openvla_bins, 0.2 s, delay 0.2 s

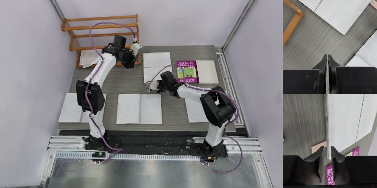R 148 -70 1042, -31 -18 93, -3 -98 -20, 12. L -53 -177 967, 55 0 84, 61 68 -40, 0. Camera 949, -5 -47 -88

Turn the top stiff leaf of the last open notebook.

120 132 136 141 126 126 30 128 128 128 128 128 128 0
